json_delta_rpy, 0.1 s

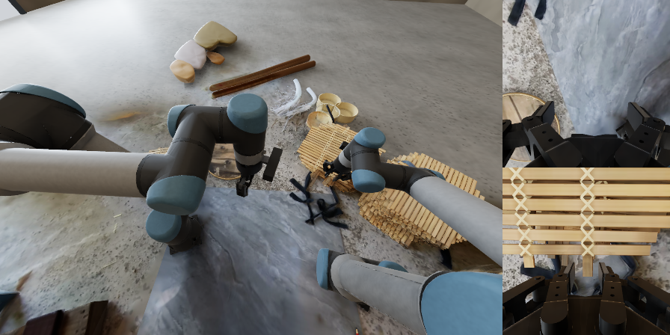R 382 -239 141, 8 0 -100, -34 -94 -3, 30. L 179 105 314, -1 0 -100, -99 13 1, 85. Camera -58 41 792, 52 13 -84, 23 -97 -1

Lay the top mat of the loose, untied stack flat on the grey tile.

{"right": {"position": {"x": -0.1, "y": 0.1, "z": -2.2}}}
